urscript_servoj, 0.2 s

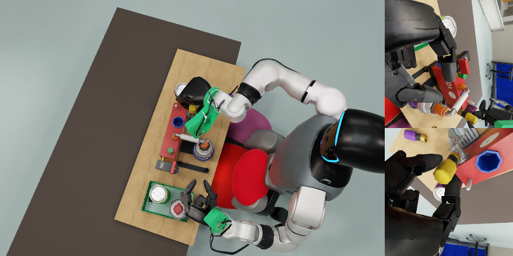R joints -75 -24 72 3 7 88 6, 371 -54 184, 0 0 -100, 100 4 0, 24, tips 4 69 132, 2 104 125, -42 41 60. L joints 13 24 21 -32 -28 42 -13, 267 163 214, 31 -95 -8, -95 -32 0, 20, tips 5 -71 129, 2 -100 124, -42 -41 59. Camera 259 236 1110, 9 -24 -97, -93 -36 0
servoj([-1.3096, -0.4275, 1.2487, 0.0535, 0.1169, 1.5370, 0.1064]) # right
rq_move(189) # right
set_thumb([0.004, 0.069, 0.132]) # right
set_index([0.002, 0.104, 0.125]) # right
set_middle([-0.042, 0.041, 0.060]) # right
servoj([0.2204, 0.4138, 0.3639, -0.5543, -0.4836, 0.7377, -0.2287]) # left
rq_move(201) # left
set_thumb([0.005, -0.071, 0.129]) # left
set_index([0.002, -0.100, 0.124]) # left
set_middle([-0.042, -0.041, 0.059]) # left

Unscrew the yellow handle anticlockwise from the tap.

servoj([-1.3118, -0.4647, 1.2675, 0.0338, 0.1170, 1.4628, 0.1190]) # right
rq_move(255) # right
rq_move(184) # left
set_thumb([0.005, -0.072, 0.129]) # left
